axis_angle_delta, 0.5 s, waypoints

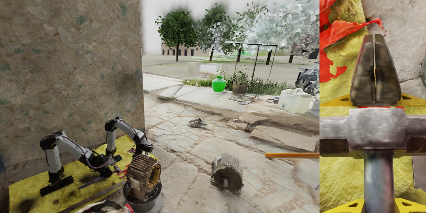R 199 121 90, 0 61 -79, 100 -2 -2, 19. L 277 304 103, 9 -26 -96, 99 -6 11, 24. Camera 1119 -184 948, -71 61 -34, 65 76 0

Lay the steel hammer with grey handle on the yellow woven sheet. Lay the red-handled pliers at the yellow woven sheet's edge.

right position: -3.5 -0.2 -2.9; rotation: -0.13 0.05 0.99 3.0; gripper: 0.0
left position: -0.2 -0.1 -0.1; rotation: -0.15 0.81 -0.57 0.5; gripper: 0.0
